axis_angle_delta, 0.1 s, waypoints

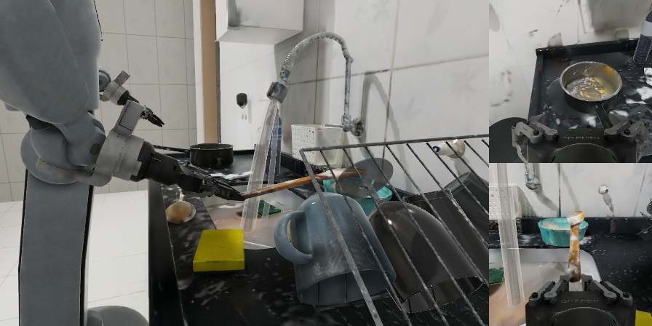R 310 -374 77, 90 -15 -40, -16 -99 1, 20. L 296 356 159, 78 -18 -60, -23 -97 -2, 102. Camera 105 -843 245, 41 89 -20, 91 -42 0

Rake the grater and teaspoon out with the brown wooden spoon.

right position: 1.6 -2.4 -1.0; rotation: 0.08 0.07 -0.99 17.6; gripper: 0.0
